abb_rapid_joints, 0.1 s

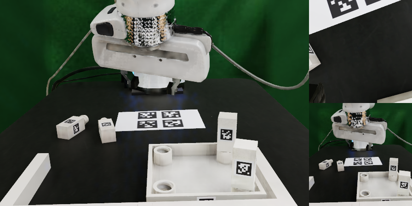R joints 38 19 -40 -132 16 122 51, 435 -15 135, -41 4 -91, 34 93 -11, 60. Camera 991 -19 283, -95 1 -31, 2 100 -3
MoveAbsJ [37.8,19.0,-40.0,-131.8,15.5,121.9,50.9], vmax, fine, tool0;
g_MoveTo 60.4;

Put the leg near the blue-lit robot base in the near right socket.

MoveAbsJ [32.0,26.5,-38.0,-126.1,11.5,114.5,37.4], vmax, fine, tool0;
g_MoveTo 60.2;
